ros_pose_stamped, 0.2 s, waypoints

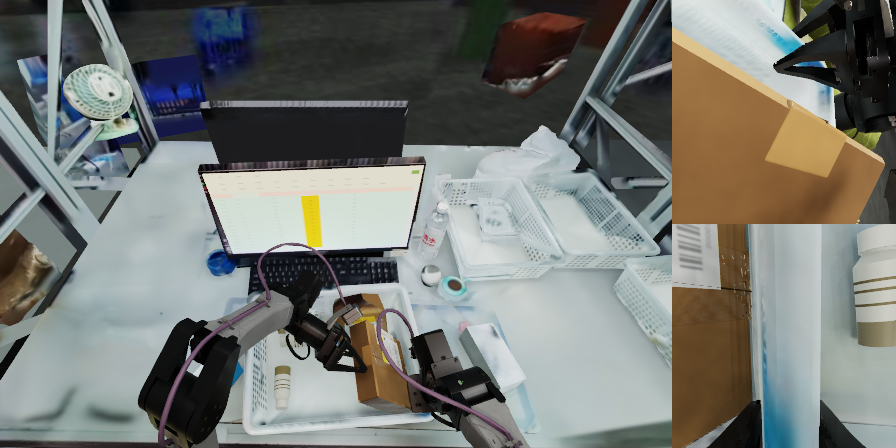R 174 -203 105, 30 -5 -95, 7 -100 7, 20. L 224 -53 155, -38 -84 -39, -63 -8 77, 89. Camera -55 -6 880, 68 0 -73, -1 -100 0
right_pose: {position: {x: 0.1745, y: -0.2028, z: 0.1054}, orientation: {x: 0.987, y: 0.038, z: 0.151, w: 0.030}}
right_gripper: {position: 0.0203}
left_pose: {position: {x: 0.2237, y: -0.0525, z: 0.1550}, orientation: {x: 0.732, y: -0.401, z: 0.041, w: 0.549}}
left_gripper: {position: 0.0889}

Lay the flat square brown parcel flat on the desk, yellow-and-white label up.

right_pose: {position: {x: 0.1650, y: -0.1948, z: 0.1026}, orientation: {x: 0.991, y: 0.028, z: 0.130, w: -0.004}}
right_gripper: {position: 0.0000}
left_pose: {position: {x: 0.2297, y: -0.0639, z: 0.1588}, orientation: {x: 0.813, y: -0.308, z: 0.037, w: 0.493}}
left_gripper: {position: 0.0891}
